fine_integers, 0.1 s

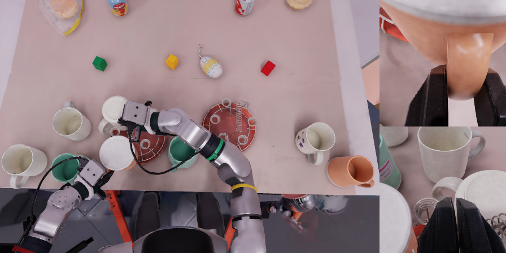R 335 163 171, 14 90 -42, 99 -15 0, 3. L 212 215 71, 55 -46 -70, -64 -77 0, 16. Camera 137 -5 853, 26 -3 -97, -2 -100 2
33547,16254,17127,-16512,-14248,-10621,299,21248,21544,7139,25118,-9152,10600,1566

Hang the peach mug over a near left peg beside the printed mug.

33685,15869,15971,-16995,-14322,-10352,248,21248,21544,7139,25118,-9152,10600,0
